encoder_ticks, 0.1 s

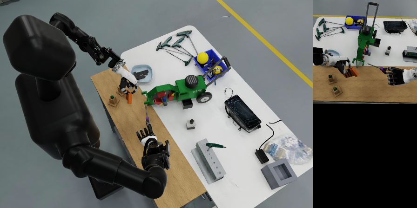R joints 62 -40 -15 92 53 -5 -18, 320 -66 150, 52 86 0, -9 6 -99, 14, tips -40 131 183, -44 169 202, -47 126 145, -65 132 133, -87 137 128. L joints -56 48 -1 -103 59 -4 21, 312 125 142, -35 -69 -64, 93 -21 -30, 4, tips 36 116 195, 39 157 206, 41 119 149, 61 124 139, 84 127 136. Camera 92 -569 1270, 24 44 -86, 87 -49 0
2749,1598,1876,3093,2652,1990,1842,14,-40,131,183,-44,169,202,-47,126,145,-65,132,133,-87,137,128,1410,2594,2039,879,2720,1999,2283,4,36,116,195,39,157,206,41,119,149,61,124,139,84,127,136

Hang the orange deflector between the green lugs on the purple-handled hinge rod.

2749,1598,1876,3093,2652,1990,1842,0,-40,131,183,-44,169,202,-47,126,145,-65,132,133,-87,137,128,1435,2602,2020,913,2630,1985,2247,0,36,116,195,39,158,207,41,119,149,61,124,139,84,127,136
